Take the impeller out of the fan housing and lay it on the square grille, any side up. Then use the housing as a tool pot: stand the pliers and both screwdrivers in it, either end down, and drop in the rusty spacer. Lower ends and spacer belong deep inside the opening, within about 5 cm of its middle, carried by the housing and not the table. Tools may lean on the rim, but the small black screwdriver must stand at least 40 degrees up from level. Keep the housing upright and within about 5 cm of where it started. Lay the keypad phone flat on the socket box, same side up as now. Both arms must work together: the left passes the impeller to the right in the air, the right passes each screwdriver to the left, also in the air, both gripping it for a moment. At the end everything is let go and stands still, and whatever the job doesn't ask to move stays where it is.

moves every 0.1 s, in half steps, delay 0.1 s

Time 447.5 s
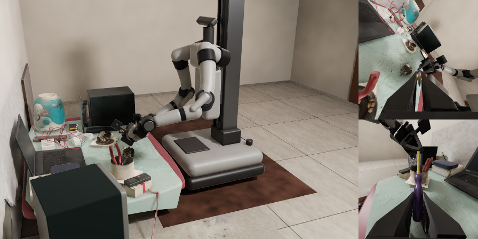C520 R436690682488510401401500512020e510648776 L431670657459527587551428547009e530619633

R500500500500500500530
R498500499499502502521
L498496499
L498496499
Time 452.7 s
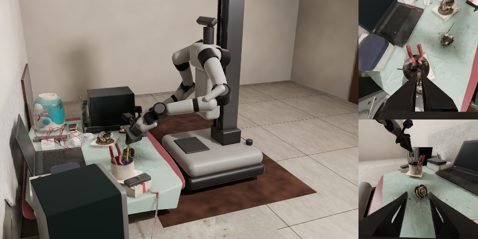C520 R434689714487510401401500513048e513643793 L436673629446575538566510574017e547609622

L500504500501500498522
L501504498501500498504
L503504499
L502506501
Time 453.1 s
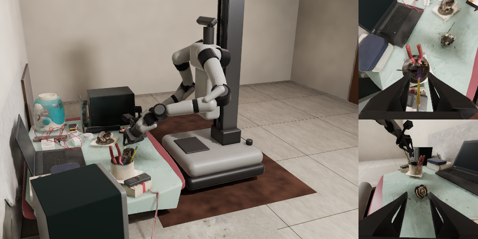C520 R434689714487510401401500513048e513643793 L436673629446575538566510574038e547609623

hold
hold
hold
L512468492
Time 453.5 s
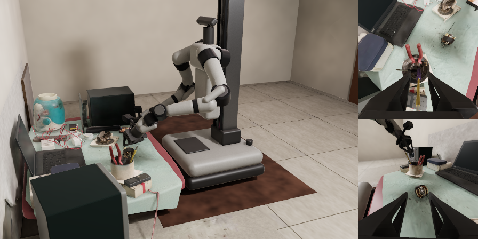C520 R434689714487510401401500513048e513643793 L436674629446575538566510574038e548608622

L524436484
L541410465
L549406445
L544444451
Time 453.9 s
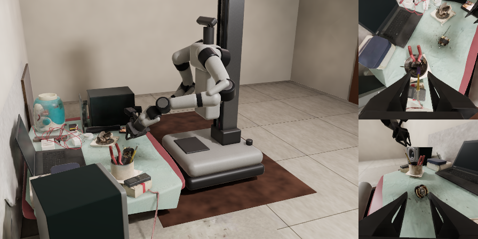C520 R434689714487510401401500513048e513643793 L443660623446575538566510574038e553600619

L529476471
L521500491
L517498496
L511492494
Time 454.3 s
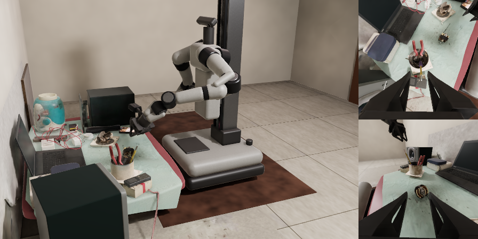C520 R434689714487510401401500513048e513643793 L447657618447576537566510574038e557593617

L508490490
L508490492
L509492493
L507492494
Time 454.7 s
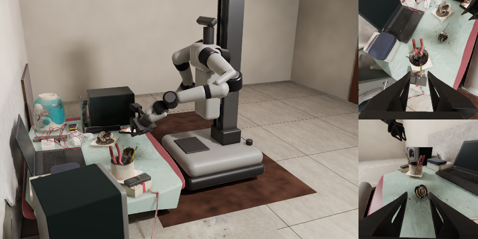C520 R434689714487510401401500513048e513643793 L449656616447576537566510574038e558591617

L503494497
L501496503
L500496504
L498496504
